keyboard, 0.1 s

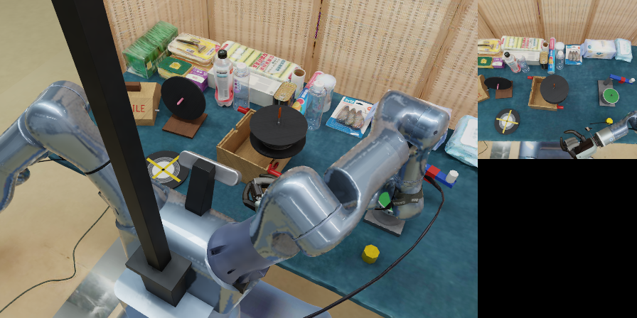R 37 724 564, -39 35 85, -84 24 -49, 21, tips -17 98 113, -35 116 139, -40 79 99, -55 78 85, -68 79 71. L -446 934 854, 65 75 5, -7 0 100, 9, tips -7 100 110, 11 109 142, 17 79 86, 33 80 75, 51 81 70. Camera 963, 0 76 65, 100 0 0

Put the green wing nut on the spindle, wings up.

R> r5 w11 k5 e2 j4 z11 thumb 0 0 1 index 0 1 0 L> d18 r13 s11 k4 e1 l5 x9
